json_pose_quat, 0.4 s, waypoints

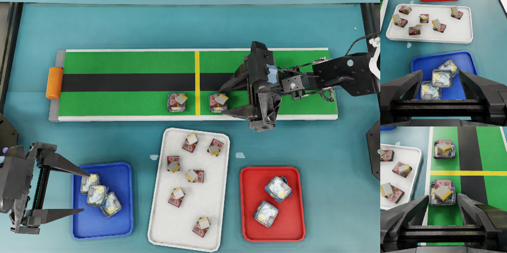R 112 -72 44, -1 80 -60, 100 2 1, 42. L -84 205 85, -7 -82 -57, -100 7 3, 58. Camera -133 0 685, 28 0 -96, 0 -100 0
{"right": {"position": [0.112, -0.072, 0.044], "rotation": [0.316, -0.625, -0.641, -0.314], "gripper": 0.042}, "left": {"position": [-0.084, 0.205, 0.085], "rotation": [0.349, 0.609, -0.641, 0.309], "gripper": 0.058}}

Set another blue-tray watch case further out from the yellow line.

{"right": {"position": [0.113, -0.070, 0.045], "rotation": [0.318, -0.626, -0.638, -0.318], "gripper": 0.000}, "left": {"position": [-0.079, 0.210, 0.076], "rotation": [0.334, 0.608, -0.651, 0.310]}}
